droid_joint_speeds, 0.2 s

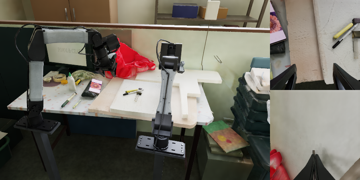R joints 1 132 111 -36 -4 74, 577 -285 76, 54 8 -84, -79 -30 -54, 3. L joints -51 104 98 -66 -12 -47, 284 19 179, 35 -10 -93, -5 -100 9, 61. Camera -603 -332 630, 84 19 -50, 23 -97 1

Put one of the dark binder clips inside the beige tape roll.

[0.01, 0.00, -0.02, 0.01, 0.00, 0.00, 1.00, -0.19, 0.47, 0.44, -0.02, -0.02, -0.17, 0.41]
